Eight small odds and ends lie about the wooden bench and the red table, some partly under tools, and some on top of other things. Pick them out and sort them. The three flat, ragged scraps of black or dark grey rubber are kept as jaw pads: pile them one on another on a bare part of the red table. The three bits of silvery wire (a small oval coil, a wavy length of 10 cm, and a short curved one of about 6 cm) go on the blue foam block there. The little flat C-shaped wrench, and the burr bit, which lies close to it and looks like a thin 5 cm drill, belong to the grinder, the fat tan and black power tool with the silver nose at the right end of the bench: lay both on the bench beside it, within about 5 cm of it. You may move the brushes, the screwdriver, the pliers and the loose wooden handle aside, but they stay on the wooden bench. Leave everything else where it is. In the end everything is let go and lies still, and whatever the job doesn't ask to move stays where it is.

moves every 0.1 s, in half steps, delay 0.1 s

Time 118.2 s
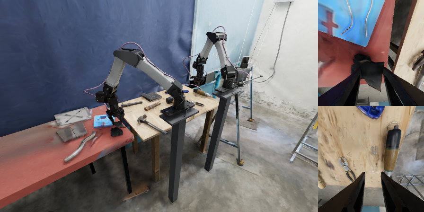C530 R593632580501600499576500564033 L430646447502600499582499558046

L485498465501504504490
L488508476501504504490
L491514480
L493520479
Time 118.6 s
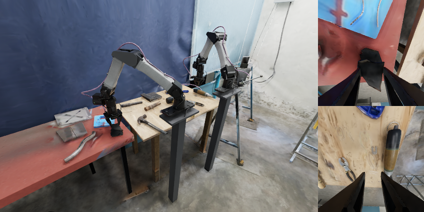C530 R593632580501600499576500565033 L428646442501600499583500556046

L498526484
L501528489
L503526495
L503524495
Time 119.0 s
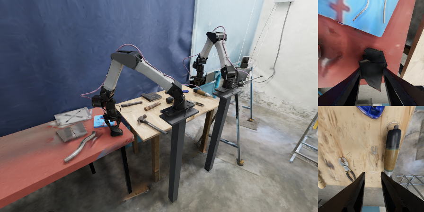C530 R593632580501600499576500565033 L427648440500600499583501556046

L501524496
L503520495
L503516495
L503510495
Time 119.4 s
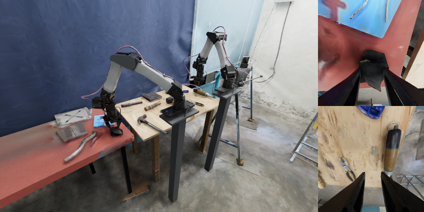C530 R593632580501600499576500565033 L427651440500600499583501555046

L503508495
L505508495
L505508495
L507508496
L505504497
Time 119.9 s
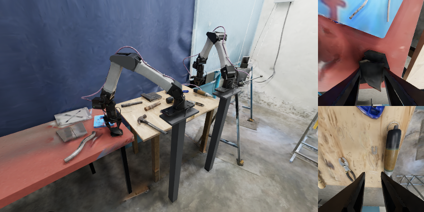C530 R593632580501600499576500565033 L427652440500600499583501555046

hold
hold
hold
L502500501502502499514
L502500501502502499513
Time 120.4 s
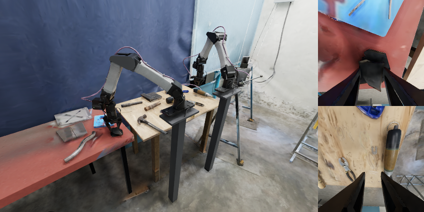C530 R593632580501600499576500565033 L427652439500600499583501556046

L502500501502500499512
hold
L503500503
hold
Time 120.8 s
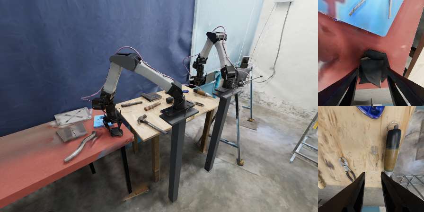C530 R593632580501600499576500565033 L427652439500600499583501555058

L502494501
L502486501
L502468499
L500452500
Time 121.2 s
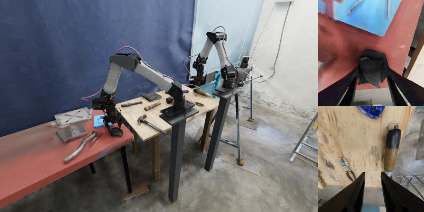C530 R593632580501600499576500565033 L428652439501600500583500555058

L517436516
L528422534501496504500
L524430537499496504500
L532450550499494504500
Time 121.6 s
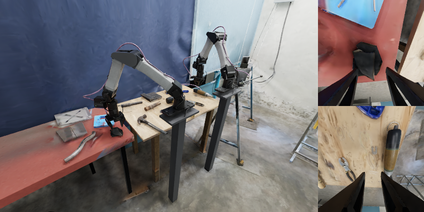C530 R593632580501600499576500565033 L433647440503600499583498556058

L542468557501492504500
L559476559501490504500
L535474549502490508500
L522472554503488512500
